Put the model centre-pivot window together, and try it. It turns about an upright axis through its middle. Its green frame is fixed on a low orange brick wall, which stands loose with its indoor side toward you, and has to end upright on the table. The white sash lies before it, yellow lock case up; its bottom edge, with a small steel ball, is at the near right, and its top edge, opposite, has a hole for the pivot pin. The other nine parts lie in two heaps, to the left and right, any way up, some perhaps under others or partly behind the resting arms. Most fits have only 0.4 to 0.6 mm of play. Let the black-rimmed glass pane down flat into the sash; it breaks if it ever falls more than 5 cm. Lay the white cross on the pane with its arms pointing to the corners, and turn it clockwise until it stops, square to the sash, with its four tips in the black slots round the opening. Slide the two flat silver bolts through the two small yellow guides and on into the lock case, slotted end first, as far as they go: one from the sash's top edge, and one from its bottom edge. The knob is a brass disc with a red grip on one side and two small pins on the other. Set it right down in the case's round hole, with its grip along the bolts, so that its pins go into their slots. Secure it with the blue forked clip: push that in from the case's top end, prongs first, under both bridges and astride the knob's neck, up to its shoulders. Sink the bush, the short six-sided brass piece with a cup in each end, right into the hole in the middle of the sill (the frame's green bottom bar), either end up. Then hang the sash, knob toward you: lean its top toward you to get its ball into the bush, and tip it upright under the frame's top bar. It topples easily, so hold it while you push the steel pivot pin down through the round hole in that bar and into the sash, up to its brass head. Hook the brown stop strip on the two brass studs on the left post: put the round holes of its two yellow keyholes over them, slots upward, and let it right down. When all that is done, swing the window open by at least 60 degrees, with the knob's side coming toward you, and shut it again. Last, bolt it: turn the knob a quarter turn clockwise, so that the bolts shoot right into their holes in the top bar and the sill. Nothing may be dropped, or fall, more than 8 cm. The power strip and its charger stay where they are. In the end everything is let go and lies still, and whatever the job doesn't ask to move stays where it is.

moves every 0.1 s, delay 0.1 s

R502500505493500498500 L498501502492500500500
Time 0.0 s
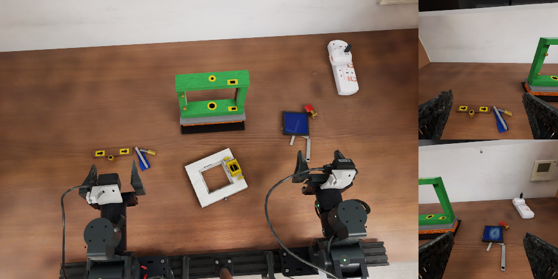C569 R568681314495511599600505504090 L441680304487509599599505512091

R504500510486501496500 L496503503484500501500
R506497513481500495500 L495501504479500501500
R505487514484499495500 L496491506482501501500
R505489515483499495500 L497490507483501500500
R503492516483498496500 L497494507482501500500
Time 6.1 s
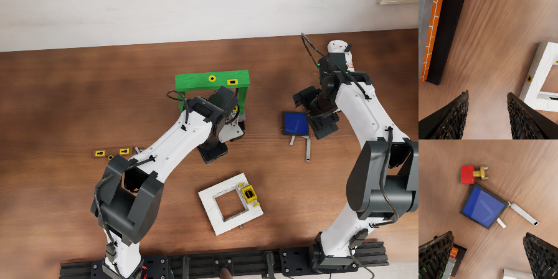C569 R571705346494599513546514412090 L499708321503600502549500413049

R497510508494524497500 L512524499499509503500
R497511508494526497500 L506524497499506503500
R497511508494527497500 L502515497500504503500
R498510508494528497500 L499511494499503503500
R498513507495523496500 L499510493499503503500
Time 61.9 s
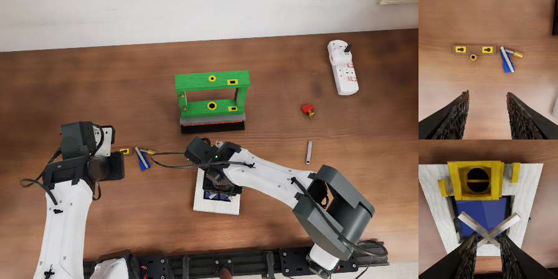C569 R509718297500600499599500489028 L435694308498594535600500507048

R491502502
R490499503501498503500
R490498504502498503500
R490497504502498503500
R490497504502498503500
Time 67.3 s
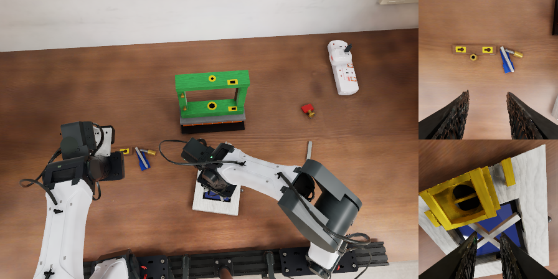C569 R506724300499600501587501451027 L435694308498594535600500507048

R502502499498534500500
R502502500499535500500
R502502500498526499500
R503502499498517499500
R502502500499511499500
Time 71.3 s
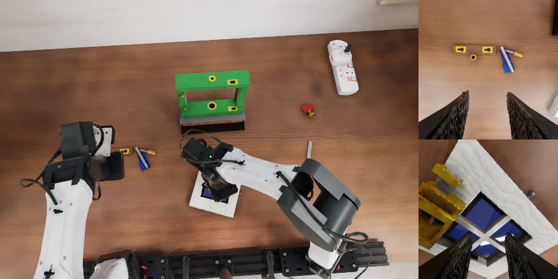C569 R506724298500600497546498411041 L435694308498594535600500507048

R500498503
R500493503501497500500
R499488504502497500500
R498484505502497501500
R496479504503496501500
R493476504504495502500
R491477505504495503500
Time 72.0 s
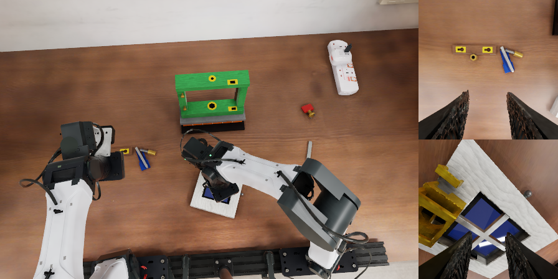C569 R507723297502600496546495411041 L435694308498594535600500507048

R490479506505495504500
R489481507505495505500
R489481507505495505500
R489481507505495505500
R489481507505495505500
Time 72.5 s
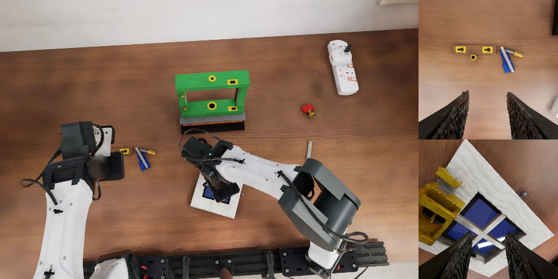C569 R508722297504600495546493411041 L435694308498594535600500507048

R490483506505495505500
R493487505504497504500
R496494502502498502500
R498499500
hold
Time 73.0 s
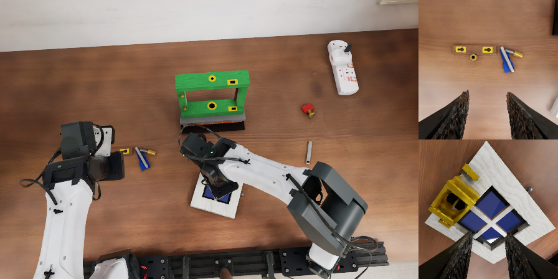C569 R506717299500600499548499412041 L435694308498594535600500507048

hold
R505485502500501500540
R511469505500503500540
R523469509500507501528
R531478514501509501510
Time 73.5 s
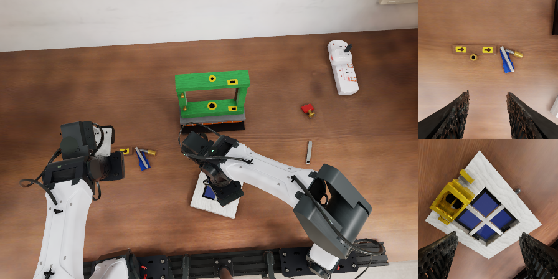C569 R508714298502600497549497413080 L435694308498594535600500507048

R542491512499511499505
R535501504497507497500
R538502503496508497500
R540500505497509497500
R544497507497510498500
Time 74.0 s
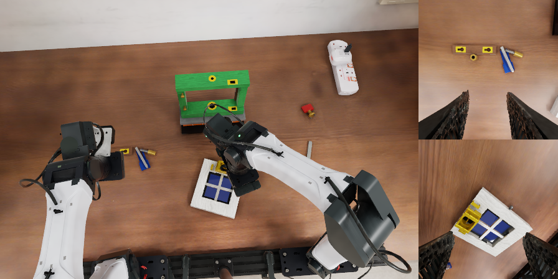C569 R518705304499600500539500408089 L435694308498594535600500507048

R545497508497510499500
R546500509497511499500
R545503507496510498500
R543506508497510499500
R543507510498510500500
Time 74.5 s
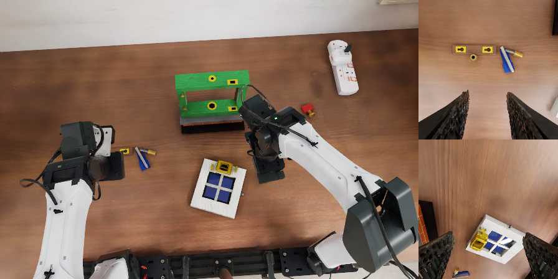C569 R536701312499600501522501403089 L435694308498594535600500507048

R542508511498510500500
R541512510498509500500
R540516510498509500500
R540519509497509500500
R540522509496509500500
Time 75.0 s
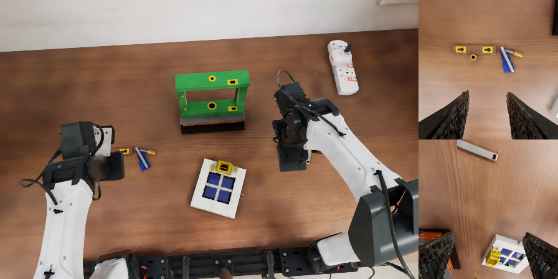C569 R552701320499600504507504400089 L435694308498594535600500507048

R540525509496509500500
R539527508495509500500
R537528506495509500500
R534528505495508500500
R530526504495507501500
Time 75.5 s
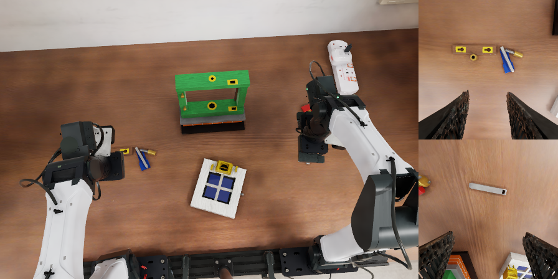C569 R568706327499600506494506400089 L435694308498594535600500507048

R523523501495506501500
R516523500496504501500
R510523500497503501500
R508525498496502501500
R507525494495502501500
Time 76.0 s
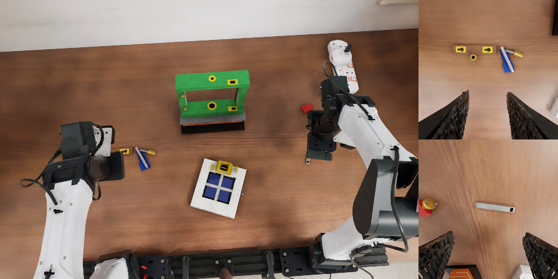C569 R575710330500600506488506401089 L435694308498594535600500507048

R507525491494503501500
R505525489494502501500
R504526489494502501500
R503527488493502501500
R503525487493502501500
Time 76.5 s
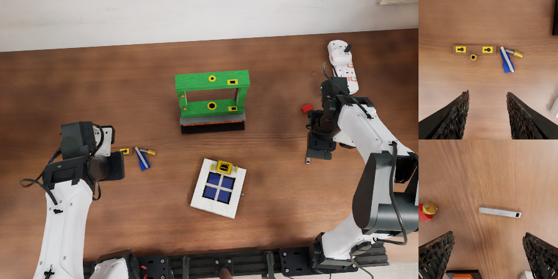C569 R576714331500600507488507401089 L435694308498594535600500507048

R503522487494502501500
R503519487494502501500
R503518488494502501500
R503517488494502501500
R503517488494502501500
